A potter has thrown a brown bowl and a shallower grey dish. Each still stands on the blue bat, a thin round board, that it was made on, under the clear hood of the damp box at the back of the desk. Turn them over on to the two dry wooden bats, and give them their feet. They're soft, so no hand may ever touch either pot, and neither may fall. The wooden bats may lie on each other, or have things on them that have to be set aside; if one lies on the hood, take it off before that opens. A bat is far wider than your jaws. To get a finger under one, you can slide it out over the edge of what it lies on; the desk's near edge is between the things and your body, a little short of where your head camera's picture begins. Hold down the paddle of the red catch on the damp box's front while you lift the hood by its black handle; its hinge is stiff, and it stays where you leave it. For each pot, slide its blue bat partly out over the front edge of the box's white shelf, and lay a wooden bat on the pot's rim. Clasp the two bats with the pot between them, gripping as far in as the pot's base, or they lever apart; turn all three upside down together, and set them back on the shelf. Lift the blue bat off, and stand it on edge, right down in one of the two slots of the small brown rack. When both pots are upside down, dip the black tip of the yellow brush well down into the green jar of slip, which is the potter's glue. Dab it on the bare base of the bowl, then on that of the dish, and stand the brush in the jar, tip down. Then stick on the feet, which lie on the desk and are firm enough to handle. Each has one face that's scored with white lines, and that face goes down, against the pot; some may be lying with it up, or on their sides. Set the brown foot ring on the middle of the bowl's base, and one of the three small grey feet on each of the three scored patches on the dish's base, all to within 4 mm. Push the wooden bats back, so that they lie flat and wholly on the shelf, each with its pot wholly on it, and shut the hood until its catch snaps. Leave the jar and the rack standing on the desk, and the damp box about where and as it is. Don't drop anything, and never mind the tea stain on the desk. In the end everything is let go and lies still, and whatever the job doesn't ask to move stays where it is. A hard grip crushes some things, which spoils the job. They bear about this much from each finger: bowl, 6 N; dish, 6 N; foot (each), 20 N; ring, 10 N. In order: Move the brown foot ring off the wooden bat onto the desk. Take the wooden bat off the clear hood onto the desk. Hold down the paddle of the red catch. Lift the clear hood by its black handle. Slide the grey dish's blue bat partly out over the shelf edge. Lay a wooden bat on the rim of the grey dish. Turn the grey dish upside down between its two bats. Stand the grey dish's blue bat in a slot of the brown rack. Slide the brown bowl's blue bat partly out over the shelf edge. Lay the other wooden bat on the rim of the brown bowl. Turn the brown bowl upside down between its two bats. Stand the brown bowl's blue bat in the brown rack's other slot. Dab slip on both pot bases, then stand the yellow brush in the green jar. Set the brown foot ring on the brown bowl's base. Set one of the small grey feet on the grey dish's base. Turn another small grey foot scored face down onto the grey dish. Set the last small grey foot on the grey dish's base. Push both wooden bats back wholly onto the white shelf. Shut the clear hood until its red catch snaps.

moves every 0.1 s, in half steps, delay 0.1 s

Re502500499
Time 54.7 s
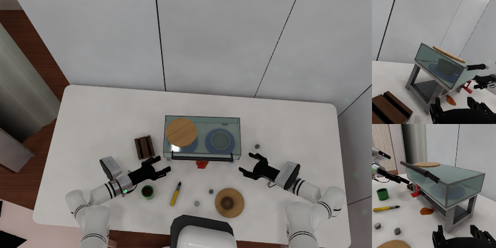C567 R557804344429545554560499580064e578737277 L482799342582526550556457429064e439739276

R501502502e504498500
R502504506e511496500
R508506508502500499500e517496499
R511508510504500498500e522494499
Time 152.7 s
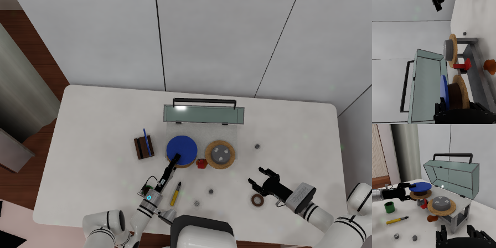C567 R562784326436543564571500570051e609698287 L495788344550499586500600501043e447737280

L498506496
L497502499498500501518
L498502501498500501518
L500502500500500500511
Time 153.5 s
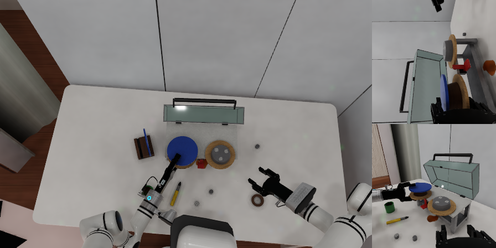C567 R562784326436543564571500570051e609698287 L495788344551500586500600500060e445737279

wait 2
L490500482
L479500466
L474502459
L472500460
L472500460
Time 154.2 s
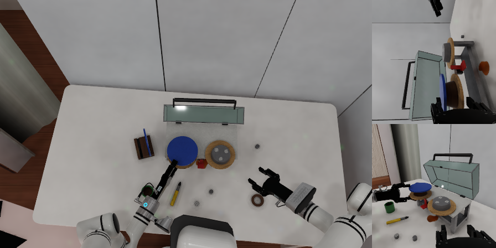C567 R562784326436543564571500570051e609698287 L493789338551500586500600500060e443738278

L472500460
L478480470
L486458482e465476530
L501468508500500500463e476480526
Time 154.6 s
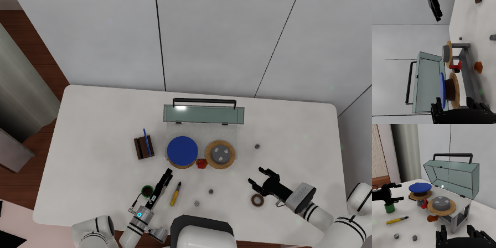C567 R562784326436543564571500570051e609698287 L488786330550500586500600500060e439738277

L509492522500502500463
L509500516501502502476
L502500506503500501494
L501500502
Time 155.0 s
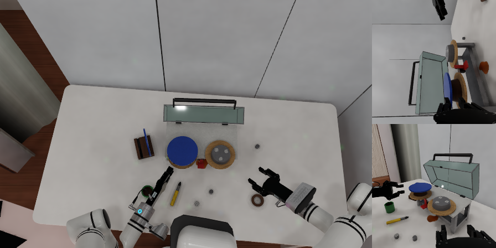C567 R562784326436543564571500570051e609698287 L489784332551500586500600500024e437736280

hold
hold
hold
L508500514
L516500526
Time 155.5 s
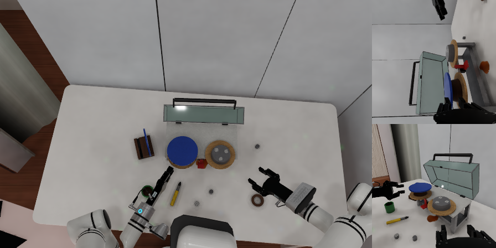C567 R562784326436543564571500570051e609698287 L489784333550500586500600500024e437736280

L521498533
L521498533
L517498523
L513498514
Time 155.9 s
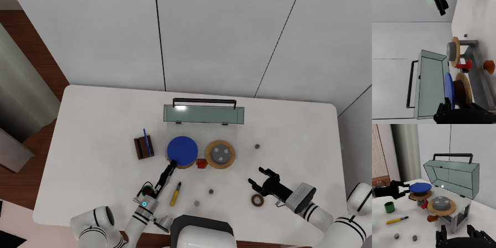C567 R562784326436543564571500570051e609698287 L492784339550500587500600500024e439735282

L508498508
L503498503e491498499
L501498502500500500476e488500497
L497500499500500500476
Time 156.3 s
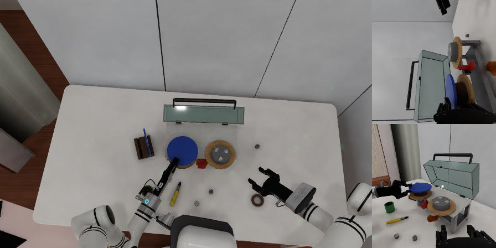C567 R562784326436543564571500570051e609698287 L494784340550500586500600500018e440735282

L497500499500500500488
L500500500500502500495
L500498500500500500495
L500498500500500500495
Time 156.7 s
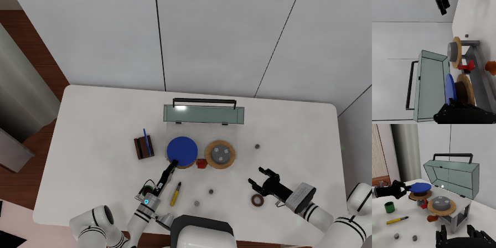C567 R562784326436543564571500570051e609698287 L493784340550500586500600500006e439734282

hold
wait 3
L500486500
L500472500
L497464503
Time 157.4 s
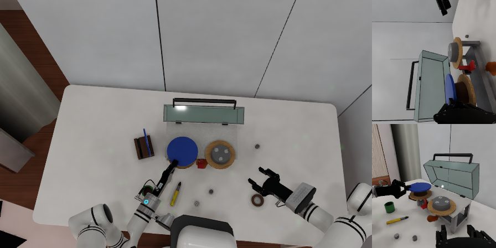C567 R562784326436543564571500570051e609698287 L494783339550501586500600499006e438734283

L497464503
L485466506484492487495
L473466507465484474495
L436464512452474460495
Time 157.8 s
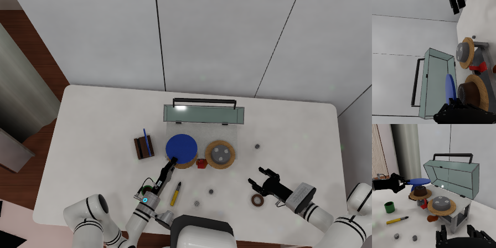C567 R562784326436543564571500570051e609698287 L492775340547505588508599490006e434727289

L402466516445468448495
L382476518447464442495
L375484519451462441495
L381502516452460438495e427420497
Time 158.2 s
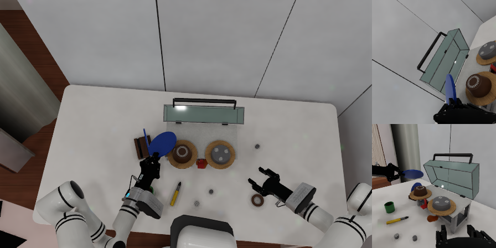C567 R562784326436543564571500570051e609698287 L475769342534524591553575460006e420713294

L387510516453458437495e439416494
L409520517457458436495
L420526521458456433495
L436548519458454433495
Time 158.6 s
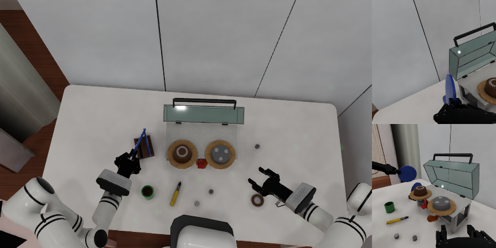C567 R562784326436543564571500570051e609698287 L456772345523542588592520466006e408699292

L448556520461452434495
L469570520462452438495e500494500
L479578522464452442495e510508509
L502560521475466456495
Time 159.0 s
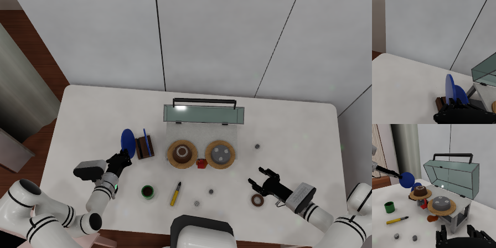C567 R562784326436543564571500570051e609698287 L447785350517556581594465504006e404694289

L504548514482476473495
L502528506491486484495
L501512497
L498504496
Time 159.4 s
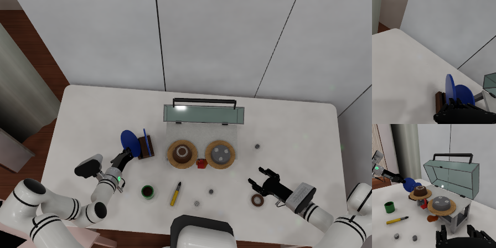C567 R562784326436543564571500570051e609698287 L448792353516561578584450522006e406697290

hold
hold
L498510501498500501495
L497516503
L499518503
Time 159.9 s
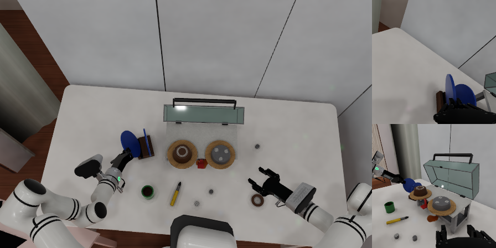C567 R562784326436543564571500570051e609698287 L447793353516561577584450522006e406697290

L500518500
L503514497499502503495
L504508498
L512500502496500517495
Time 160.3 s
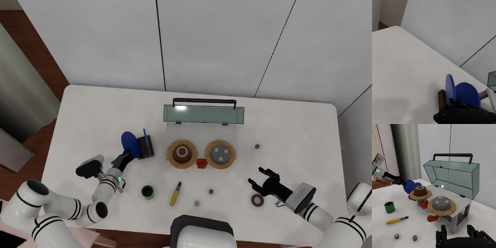C567 R562784326436543564571500570051e609698287 L448796354516562577584451522006e406699290

L518494505494500531495
L530494504490500533495
L531496506490500533495
L533500505490500533495
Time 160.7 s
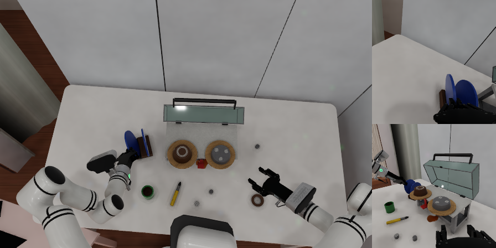C567 R562784326436543564571500570051e609698287 L450795354504567574592468523006e416697298

L533504505492500532495e603488543
L530506504492500527495e594494531
L529506503494502522495
L520510502496502515495
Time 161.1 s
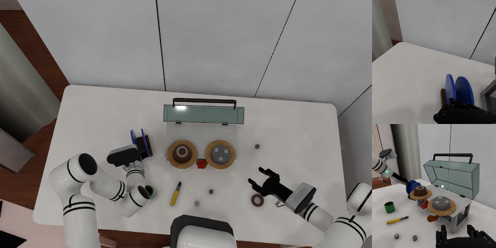C567 R562784326436543564571500570051e609698287 L455796356486570570597494525006e435695307

L515512500496500511495
L509508501
L506502499
hold
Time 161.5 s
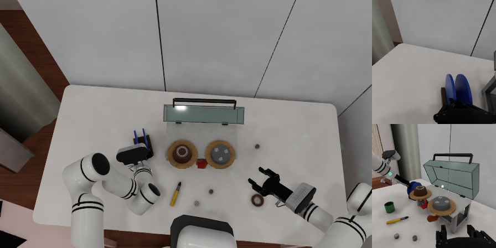C567 R562784326436543564571500570051e609698287 L457797356482571568597500525006e442696308

hold
hold
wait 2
L500502500500502500515
L497502499500502500515
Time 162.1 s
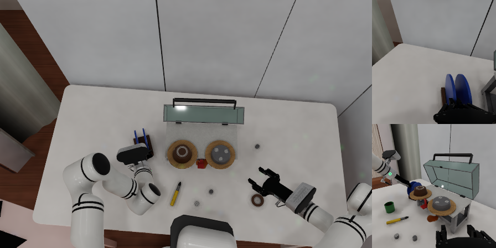C567 R562784326436543564571500570051e609698287 L457797356482571568597500525006e442696308

L497502499500500500512
L495502498
L499490487
L501480478
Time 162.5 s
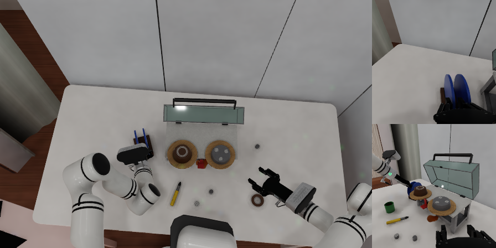C567 R562784326436543564571500570051e609698287 L458797356483571569597500524020e442696308

L504474474
L502472475
L507480475505484481500
L511486476511468460500
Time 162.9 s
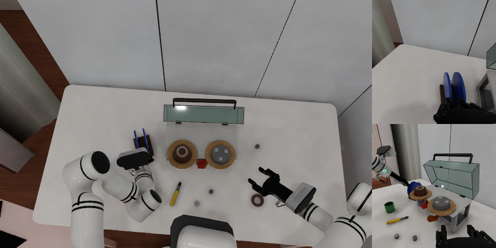C567 R562784326436543564571500570051e609698287 L460792350483571569596497527020e441695308

L518508462509456444509
L531526450506448432509
L540540441499442433506e480566474
L545544437493440433500e490566472
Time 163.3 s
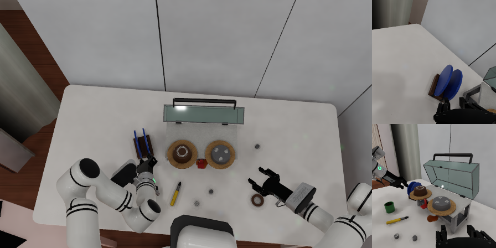C567 R562784326436543564571500570051e609698287 L466793343491572569570456556028e435703304

L550542439490440437500
L546542439485438441500
L544540440480436443500
L540536441477434447500
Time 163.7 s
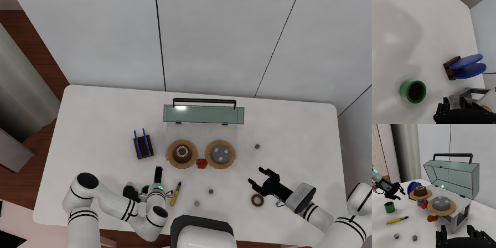C567 R562784326436543564571500570051e609698287 L476800333496579562519440578029e433715298

L534534442476432449500
L532534443473430453500
L528532444470428456500e501536467
L526532445469428459500e499530468
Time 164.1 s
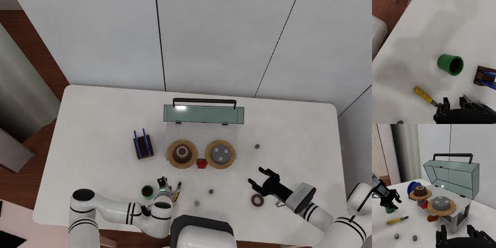C567 R562784326436543564571500570051e609698287 L485806322502589545448462577029e432726289

L522530451472432464500
L517532453471434469500
L512526462475450478500
L505520472482466484500
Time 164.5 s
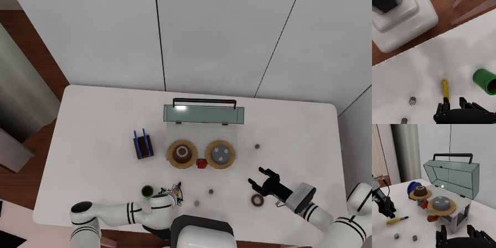C567 R562784326436543564571500570051e609698287 L489811314507595529411493545029e432732282

L502512484491484493500e493500499
L498506490496496500500e497494508
L496500502
hold
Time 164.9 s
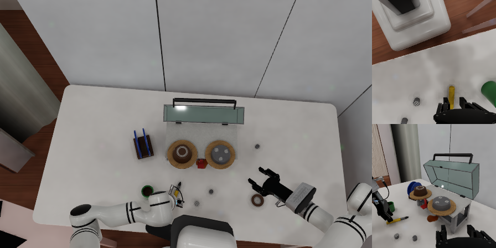C567 R562784326436543564571500570051e609698287 L490813311509597524407500536029e432733281

hold
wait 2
L502522504
L504542509
L505534507
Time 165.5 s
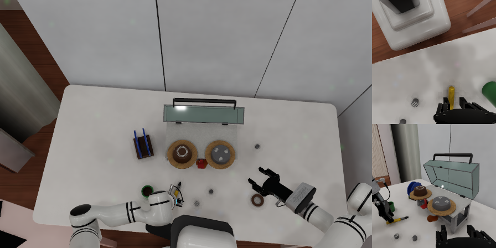C567 R562784326436543564571500570051e609698287 L490816312509597524407500535029e432733281

L505518502
L503508501e499494507
Le497494508
L499500503502500499493
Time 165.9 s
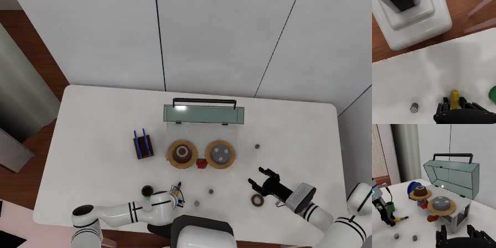C567 R562784326436543564571500570051e609698287 L491820312509597524406500535029e433734281

L498500501502498499493
L498500501500500500487
L498500501500500500487e499494507
L498500501500500500490
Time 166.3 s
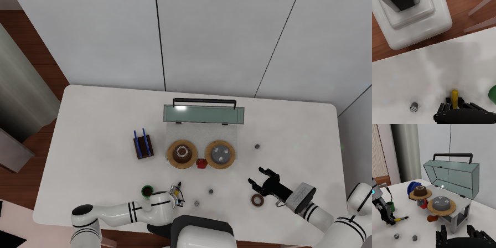C567 R562784326436543564571500570051e609698287 L491819312509597524406500535019e432734281

L501498502500500500495
hold
hold
L502500499500500500506
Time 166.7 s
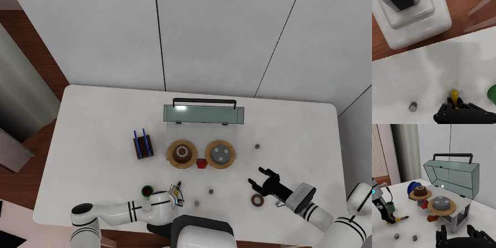C567 R562784326436543564571500570051e609698287 L490819313509597524406500535013e432733282

L499488498
L500476500
L499470503
L498468501
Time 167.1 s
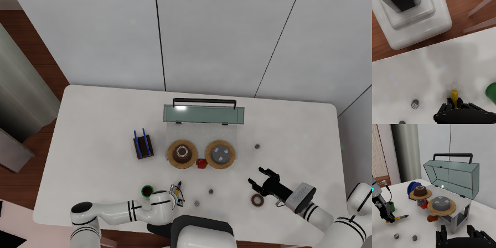C567 R562784326436543564571500570051e609698287 L491816312509597524406500535013e431732282

L497470503499480487500
L494472507495462474500e453496477
L480470509490446463500e429496457
L472462516485434454500
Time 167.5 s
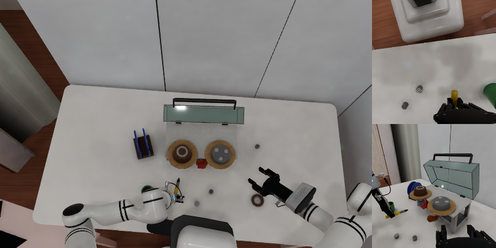C567 R562784326436543564571500570051e609698287 L491810313516596524403511521013e427732281

L462462512479432452500
L457464507476434454500
L456466504471436454500
L458466503468438451500
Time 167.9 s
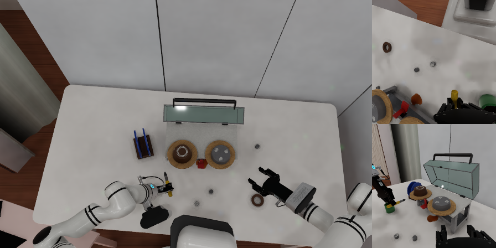C567 R562784326436543564571500570051e609698287 L486800318540588525419547466013e412731265

L458470498463440450500
L457472497462442451500
L461474495458444448500e474482446
L463478494456448447500e483486455
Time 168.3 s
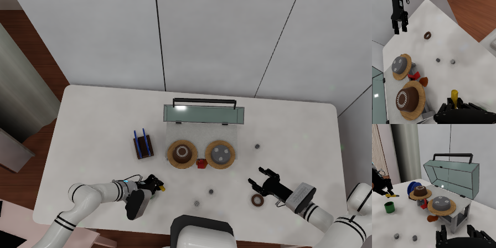C567 R562784326436543564571500570051e609698287 L479792319560575526463555425013e405729251

L462482499454452448500
L472486495451454447500
L480492493449460448500
L485496496450466450500
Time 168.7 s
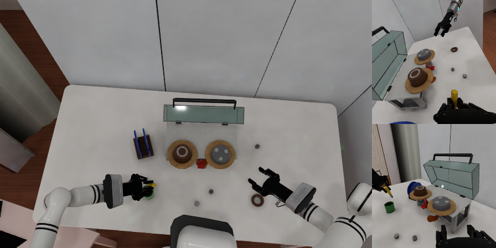C567 R562784326436543564571500570051e609698287 L472788319575560527506535407013e403728245

L493498499462476462500
L499498503473484472500
L501498502487494486500
hold
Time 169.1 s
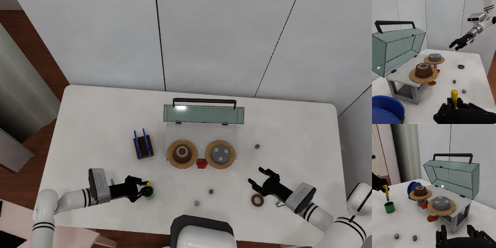C567 R562784326436543564571500570051e609698287 L469788318585545527530502405013e406730248

hold
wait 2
L500504500
L500510500
L500512500
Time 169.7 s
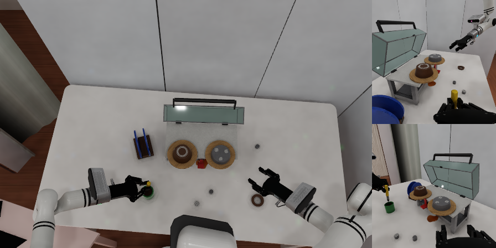C567 R562784326436543564571500570051e609698287 L469788319586544527530500405013e406731249

L500512500
L499512498499500498500
L501510497
L500510500
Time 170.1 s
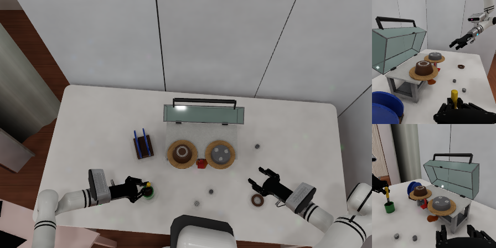C567 R562784326436543564571500570051e609698287 L469791319586544527530500405013e407731250

L500512500
L500510500
L500510500501500497500
L500512500
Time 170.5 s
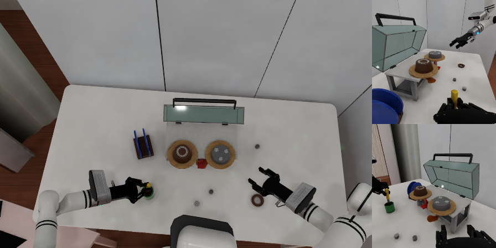C567 R562784326436543564571500570051e609698287 L469793319586543527530500405013e408732251

L502510499
L500508500
L500512500
L500510500
